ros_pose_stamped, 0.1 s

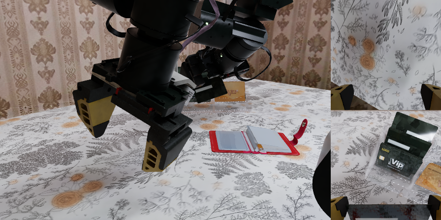R 385 34 113, 77 -34 -54, -29 -94 16, 85. L 247 365 91, 34 10 -94, -90 -27 -35, 75. Camera -8 536 228, 69 -65 -30, -69 -73 0
right_pose: {position: {x: 0.3851, y: 0.0337, z: 0.1126}, orientation: {x: 0.873, y: -0.094, z: 0.457, w: 0.143}}
right_gripper: {position: 0.0847}
left_pose: {position: {x: 0.2471, y: 0.3648, z: 0.0915}, orientation: {x: -0.789, y: 0.588, z: -0.107, w: 0.145}}
left_gripper: {position: 0.0747}

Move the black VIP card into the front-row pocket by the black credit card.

right_pose: {position: {x: 0.4138, y: 0.0169, z: 0.1230}, orientation: {x: 0.806, y: -0.177, z: 0.540, w: 0.168}}
right_gripper: {position: 0.0816}
left_pose: {position: {x: 0.2552, y: 0.3665, z: 0.1097}, orientation: {x: -0.779, y: 0.592, z: -0.124, w: 0.167}}
left_gripper: {position: 0.0761}
